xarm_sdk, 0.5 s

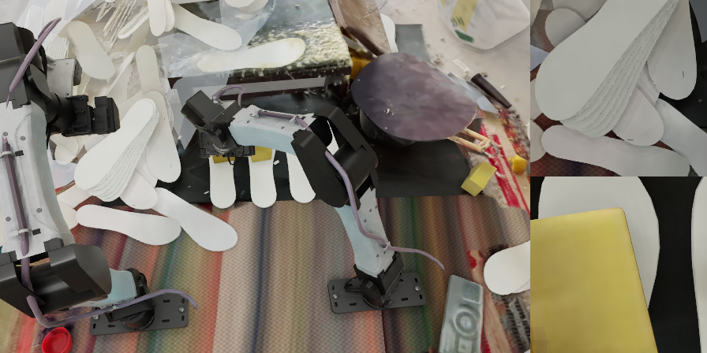R 376 50 70, 48 3 -88, 0 -100 -3, 74. L 277 296 312, 46 -1 -89, 3 -100 2, 94. Camera -202 -1 893, 50 -4 -86, -9 -100 -1
right.set_servo_cartesian([375.6, 49.5, 69.5, -178.2, -28.7, -0.7])
right.set_gripper_position(672)
left.set_servo_cartesian([276.5, 296.2, 312.4, 178.6, -27.5, 2.3])
left.set_gripper_position(846)

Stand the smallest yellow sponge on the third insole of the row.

right.set_servo_cartesian([348.5, -34.3, 92.3, -180.0, -34.8, -5.6])
right.set_gripper_position(675)
left.set_servo_cartesian([276.5, 296.2, 312.4, 178.6, -27.5, 2.4])
left.set_gripper_position(850)
